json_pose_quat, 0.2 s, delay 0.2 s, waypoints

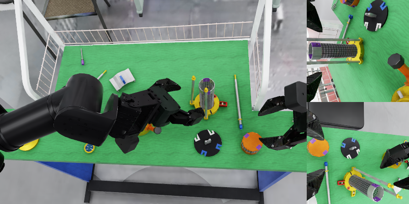R 409 -324 132, 4 62 -78, 100 -1 4, 60. L 481 -153 146, 50 -50 -71, 72 70 1, 79. Camera 160 -200 874, 38 19 -91, 10 -98 -16
{"right": {"position": [0.409, -0.324, 0.132], "rotation": [0.217, -0.667, -0.668, -0.248], "gripper": 0.060}, "left": {"position": [0.481, -0.153, 0.146], "rotation": [0.354, 0.362, 0.850, -0.143], "gripper": 0.079}}

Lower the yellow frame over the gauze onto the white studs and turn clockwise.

{"right": {"position": [0.430, -0.313, 0.186], "rotation": [0.225, -0.723, -0.567, -0.323], "gripper": 0.059}, "left": {"position": [0.481, -0.153, 0.145], "rotation": [0.351, 0.360, 0.852, -0.144], "gripper": 0.080}}
